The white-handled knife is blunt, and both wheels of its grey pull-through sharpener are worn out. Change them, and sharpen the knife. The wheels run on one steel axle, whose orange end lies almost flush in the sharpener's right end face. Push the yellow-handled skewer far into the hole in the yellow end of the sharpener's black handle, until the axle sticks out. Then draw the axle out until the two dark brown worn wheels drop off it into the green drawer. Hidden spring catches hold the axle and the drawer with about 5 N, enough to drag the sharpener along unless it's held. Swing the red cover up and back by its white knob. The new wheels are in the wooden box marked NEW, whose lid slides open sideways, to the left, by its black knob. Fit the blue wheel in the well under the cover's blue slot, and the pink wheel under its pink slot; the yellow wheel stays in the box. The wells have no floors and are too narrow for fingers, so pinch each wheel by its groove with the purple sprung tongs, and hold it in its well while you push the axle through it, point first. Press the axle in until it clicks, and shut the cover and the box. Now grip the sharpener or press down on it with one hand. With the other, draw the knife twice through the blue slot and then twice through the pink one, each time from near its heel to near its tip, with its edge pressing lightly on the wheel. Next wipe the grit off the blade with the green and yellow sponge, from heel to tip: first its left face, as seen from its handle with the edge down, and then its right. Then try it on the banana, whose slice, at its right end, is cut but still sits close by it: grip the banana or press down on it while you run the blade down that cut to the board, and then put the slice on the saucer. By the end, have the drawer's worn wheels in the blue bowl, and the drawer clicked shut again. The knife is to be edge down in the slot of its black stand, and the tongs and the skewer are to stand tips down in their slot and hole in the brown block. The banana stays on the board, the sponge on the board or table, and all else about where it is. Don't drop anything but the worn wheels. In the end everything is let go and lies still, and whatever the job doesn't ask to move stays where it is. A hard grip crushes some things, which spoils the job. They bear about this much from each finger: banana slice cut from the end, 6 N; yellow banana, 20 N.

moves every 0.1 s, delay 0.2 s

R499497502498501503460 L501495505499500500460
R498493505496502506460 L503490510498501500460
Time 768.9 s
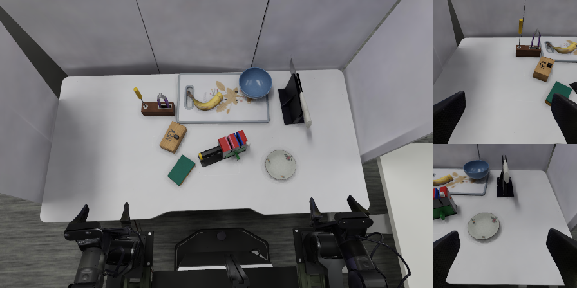C573 R578690273494548588600500507100 L422686268495550587600503505100

R494485513491504514460 L506477525496502500460
R490478520486506521460 L509465539496503500473
R486475531482509526473 L512461555496503500485
R483476538480511528489 L513463565495504500495
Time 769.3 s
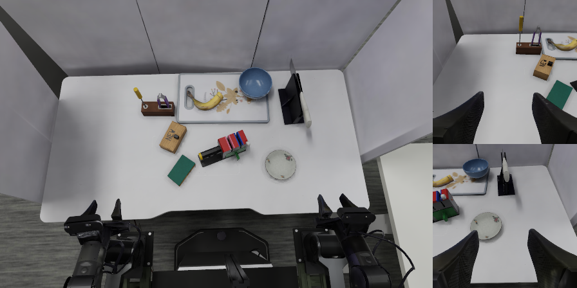C573 R577687276492555583599511503040 L422682274495556583600504504045

R479483546478513527500 L513472573495504499500
R477488551477515526500 L512480576495503498500
R473497556476518523500 L511490578496503498500
R473503560475519520500 L510496578496502498500
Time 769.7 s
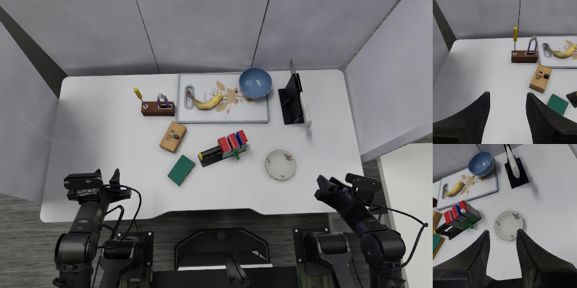C573 R569680292481572567589541480029 L426673299498564577600503499041

R466515560475520519500 L508505577496501498500
R463523560474520517500 L507512576496501498500
R460533556475521515500 L505520574497501498500
R458539554475521513500 L504526573497501498500
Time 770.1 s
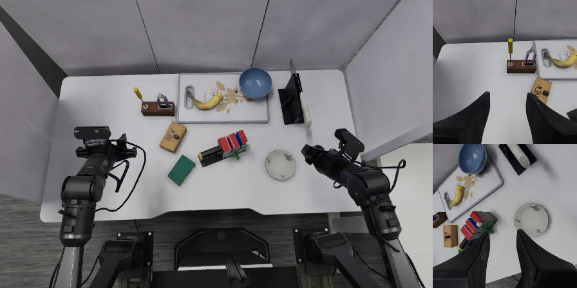C573 R560683310479584550575547453029 L427677321500570571600502498041

R458546546476521510500 L503530570498500498500
R457551542477521507500 L502534567498500498500
R458557534478520505500 L501539561498500498500
R459560529479520504500 L500541557498500499500
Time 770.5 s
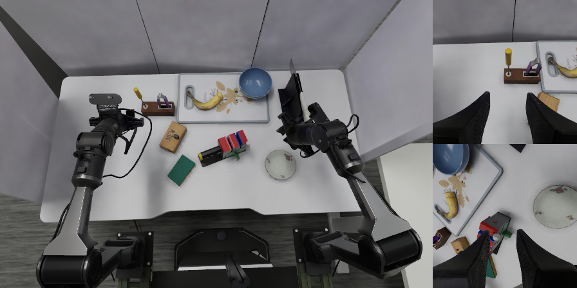C573 R546699327479593530556537426029 L427690343502575566600500498041

R467560520482517502500 L501531543
R473558514486514501500 L501520531
R484545508492509501500 L501506518503499499500
R491532506497505501500 L501497511504499499500
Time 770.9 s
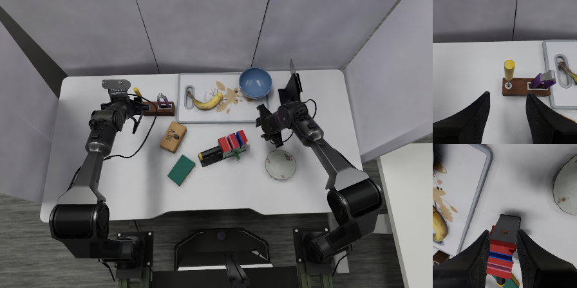C573 R535720334482598513540519410029 L427704357502578562600499498041

R496516504 L501494507503500499500
R498508501 L500494505503500499500
R499505500 L501494505
R499504499 L500495504
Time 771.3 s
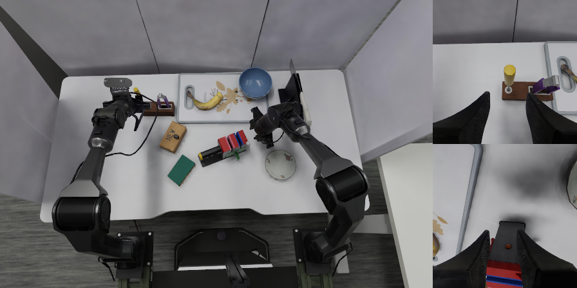C573 R533727336482598512536518409029 L427704359502578563600499498041

R500504499 L500495504
R500504499 L500495504
R500504499 L501495504
R499504499 L501495504
R500504499 L501495504
R500504499 L500496503
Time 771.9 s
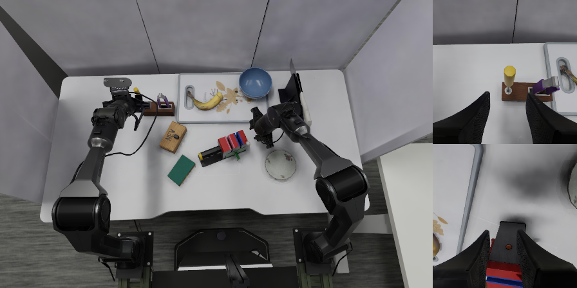C573 R533727336482598512536518408029 L427704359503577564600498498041

R500504499 L501496503
R500504499 L501496503
R500504499 L500496503
R500503499 L500496503
R500502499 L500496503
L501496503
L501496503
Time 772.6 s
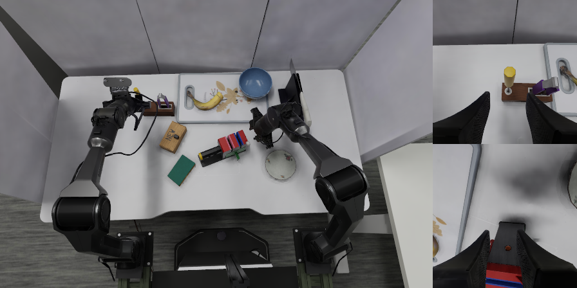C573 R533728336482598511536517408029 L427704359503577564600498498041

L500497503
L501497502
L501497502
L501497502
L501498502
L500498502
L500498502
L500498501
L500498501
R497504499 L501504507
R494508497 L501509513
R490512496 L502516521501500500488
R488514495 L502521525501500500488
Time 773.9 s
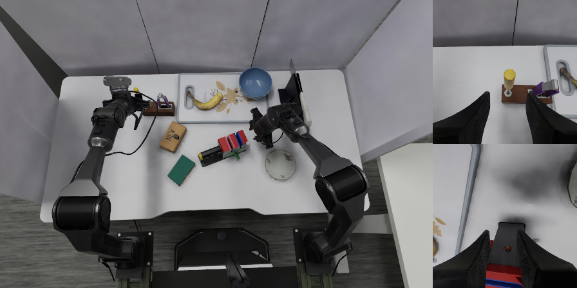C573 R533729336482598511536517408029 L427705361503576564600498498041

R489512496501500501500 L502519523502500500493
R491510497 L502516518
R494506498 L502507511
R497503499 L501502506
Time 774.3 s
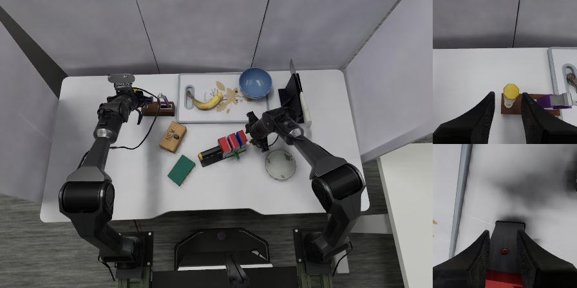C573 R529733334481598512536518408029 L427712368502576565600498498029

R498500500 L501499503501500500471
L501498502501500500471
L501499501500500500485
L501499501500500500486
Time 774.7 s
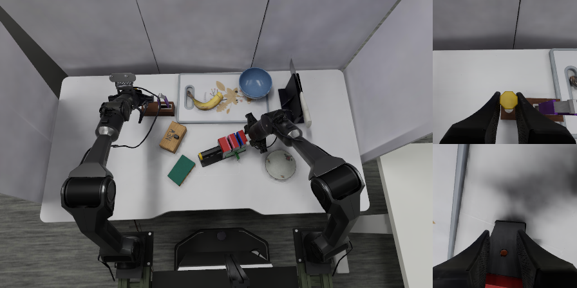C573 R529734334481597512536518408029 L427713369502576565600498498015

L501499501500500500486
L501499501500500500486
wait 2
L501491500
L501484500
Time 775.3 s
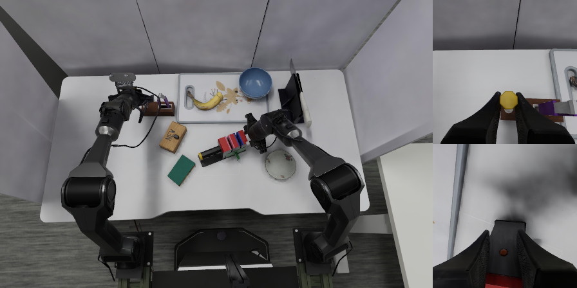C573 R529734334481597512536518408029 L427713369502576565600498499015

L501470499
L501457498
L501453494500499499490
L500456490499498497490
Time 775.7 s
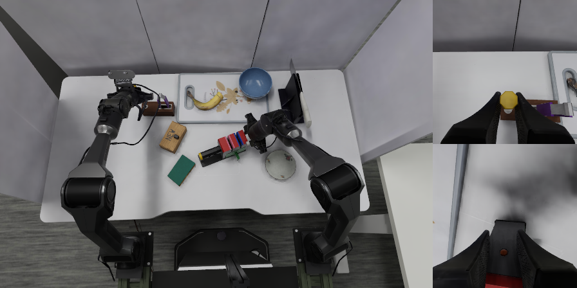C573 R529734334481597512536518408029 L427707369503576565600498499015

L499475478495492489490
L498491467491487482490
L498506458487483476490
L499515453485480473490
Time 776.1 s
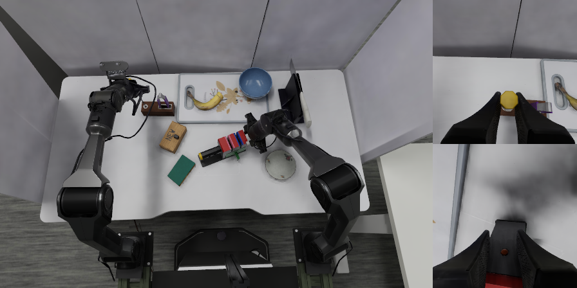C573 R528734334481597512536518408029 L427696364506578562599486508015

L502520451484480472490
L505520451483479471490
L507520452483479472490
L508520453483479472490
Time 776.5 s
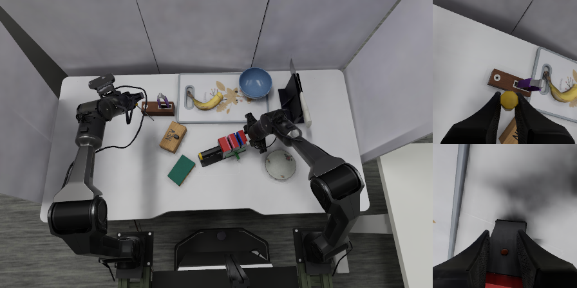C573 R528734334481597512536518408029 L428702349517584552586461534015

L509520454482479473490
L511520455482479473490
L512520456481479473490
L513521457481479473490
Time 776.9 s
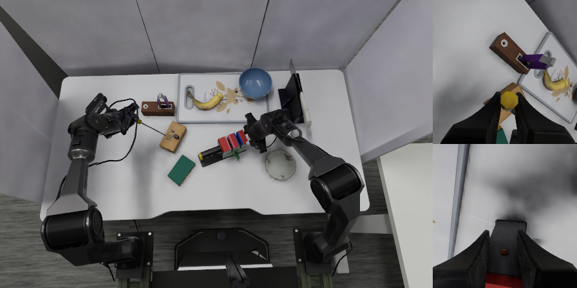C573 R528734334481597512536518408029 L430707336528585544564449557015

L514521459480479474490
L514521460480479474490
L514521462479479475490
L515521462478479475490
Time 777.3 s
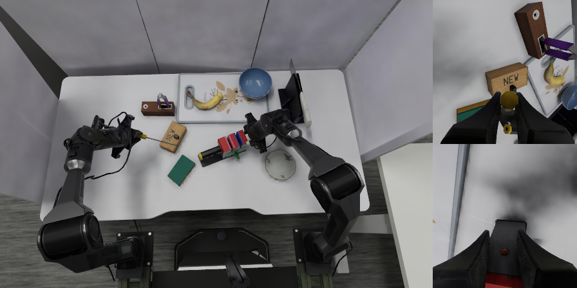C573 R528734334481597512536518408029 L434714324541583537532448579015

L515522464477480475490
L515523464477480476490
L514525465475480476490
L514527466474480476490
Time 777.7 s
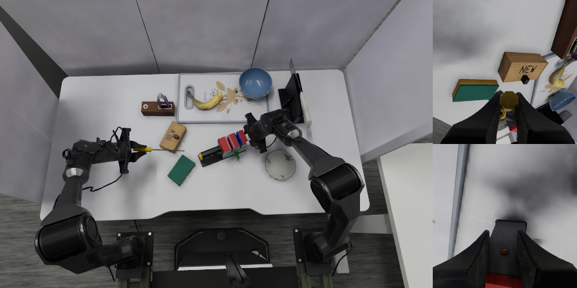C573 R528734334481597512536518408029 L438720314554578531500463593015

L514528466473481477490
L515528465473481477490
L517524469475484480490
L519520473478487482490
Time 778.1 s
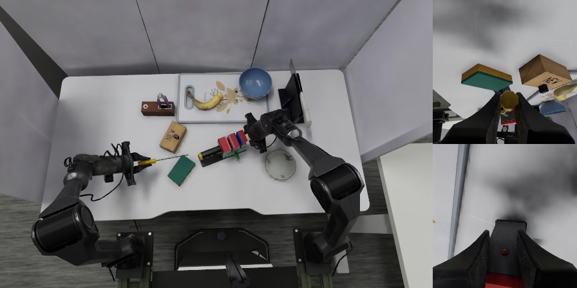C573 R528734334481597512536518408029 L441729304565572525473492596015

L521511484486492487490
L522504492492496491490
L517499495496498494490
L512499495497499496490
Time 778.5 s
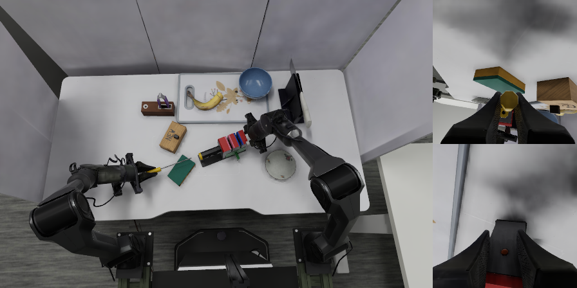C573 R528734334481597512536518408029 L446734300571567522462511592015

L508500493497500497490
L507500493497500497490
L506500493497500497490
L506500493497500497490
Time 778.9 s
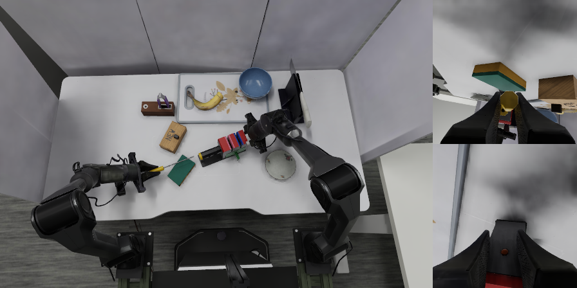C573 R528734334481597512536518408029 L447734300572566522461512591015

L506500493497500497490
L506500493497500497490
L506500493497500497490
L506500493497500497490
L506500494498500497490
L505499495
L503499497
L503498498
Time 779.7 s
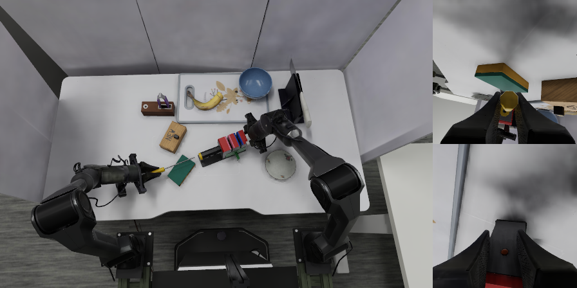C573 R528734334481597512536518408029 L448734299573566521461514591015

L502498498
L502498498
L502498498
L502498498
L502499498
L502499499
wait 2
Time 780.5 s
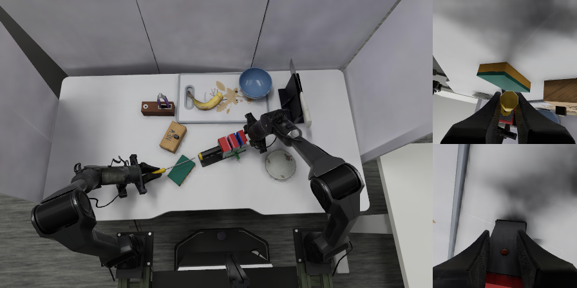C573 R528734334481597512536518408029 L449734298573565520461515591015

hold
L502499502501502500490
L504498504502503501490
L504499504502503501490
L503498507503503501490
L503498510503504502490
L502498510503503502490
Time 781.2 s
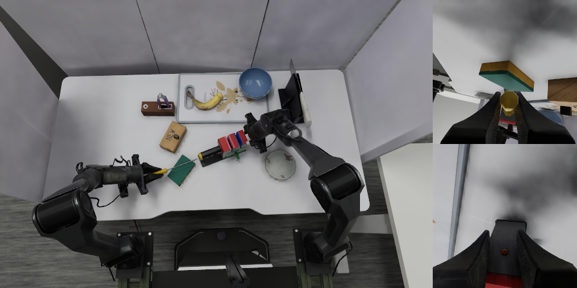C573 R528734334481597512536518408029 L450734299574565518464514592015

L502499510503503501490
L502499510503503501490
L502499510503503501490
L503500510502503501490
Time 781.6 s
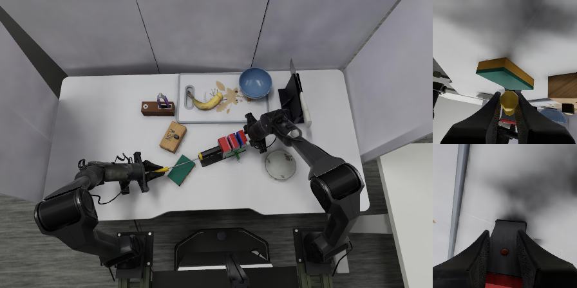C573 R528734334481597512536518408029 L452734300574565517467512594015

L503501510502503501490
L504501510502504501490
L505501510503504501490
L504500509502503501490
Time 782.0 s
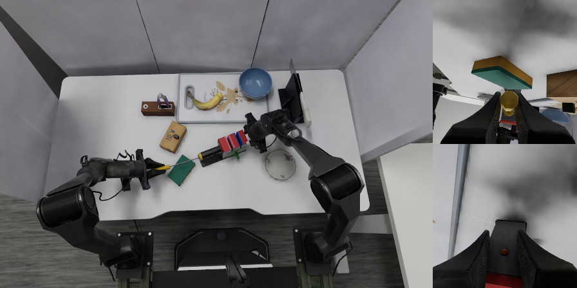C573 R528734334481597512536518408029 L453734302574565516470511595015

L504499508502503501490
L504499508502502501490
L503499507502502501490
L505499505501500501490
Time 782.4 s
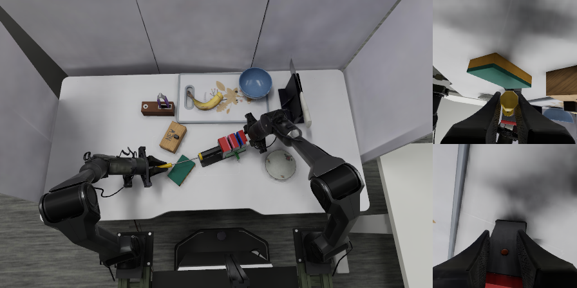C573 R528734334481597512536518408029 L454734304575565514473510596015

L506499503500498501490
L506499502500497501490
L506500500499496501490
L506500499499495501490
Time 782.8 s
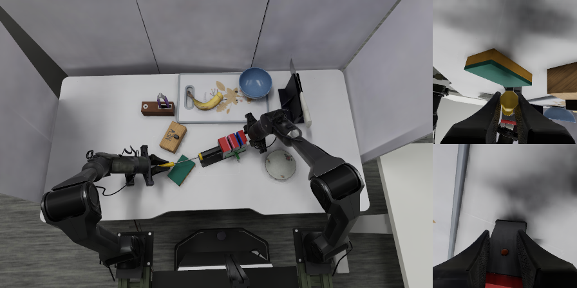C573 R528734334481597512536518408029 L456734305575565515472510596015

L505500499499495501490
L506499500499495501490
L506499500499495501490
L505499501499496501490
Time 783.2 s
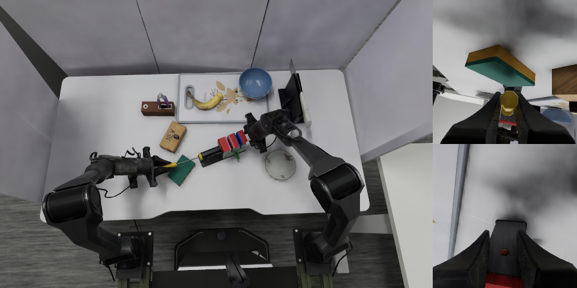C573 R528734334481597512536518408029 L459734304575565517468513594015

L505499501499497501490
L506499502499497501490
L506499502500497501490
L506499502
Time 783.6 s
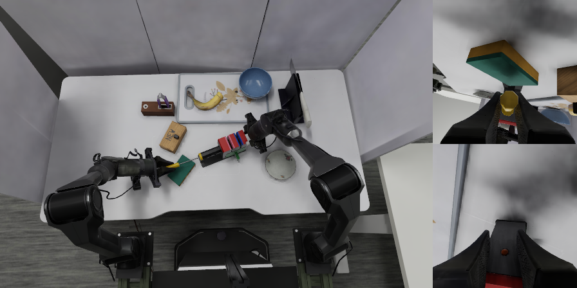C573 R528734334481597512536518408029 L461734304574565517465515593015

L506499503500498501490
L505499503
L506499503500498501490
L507499503
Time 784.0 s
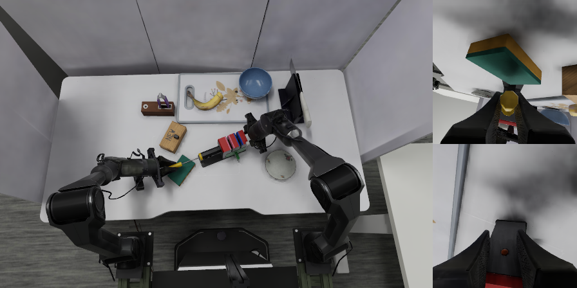C573 R528734334481597512536518408029 L464734304574564518464516592015

L506499503
L506499504
L506499504
L506499504
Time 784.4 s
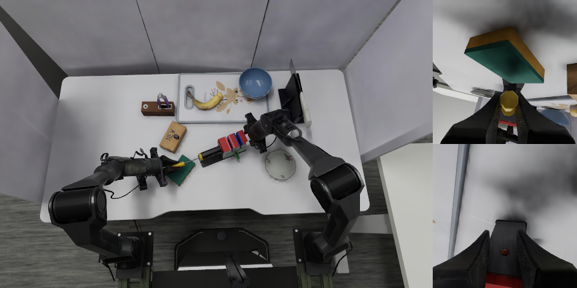C573 R528734334481597512536518408029 L466734304574564519463517591015

L506499505
L507499505
L507498506
L507498506
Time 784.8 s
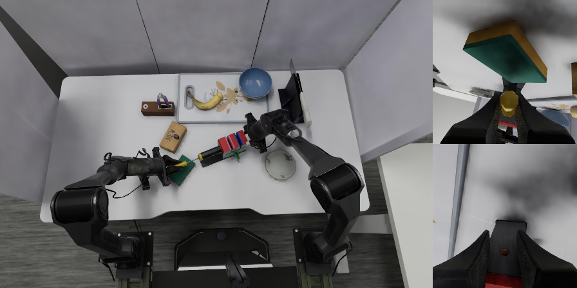C573 R528734334481597512536518408029 L468734305574565519462517591015

L508498507
L507498507
L508499507
L508499507
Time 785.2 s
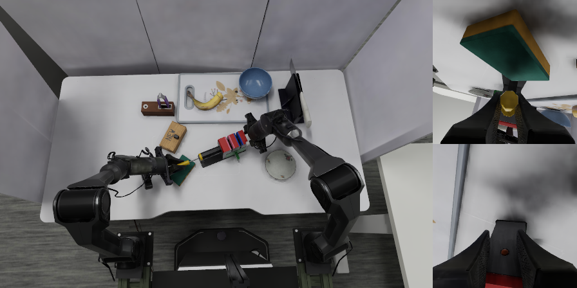C573 R528734334481597512536518408029 L471733306574565519462517591015

L508499506
L508499506
L510499506
L510499506
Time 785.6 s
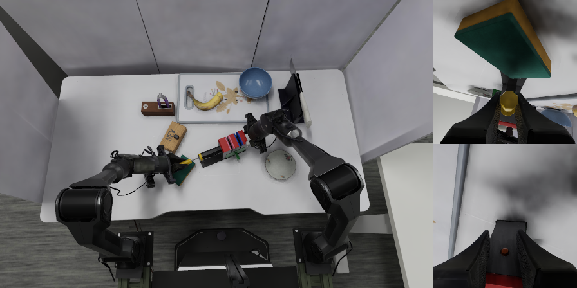C573 R528734334481597512536518408029 L472733307573565519461516591015

L510499506
L509499506
L508499506
L509499506
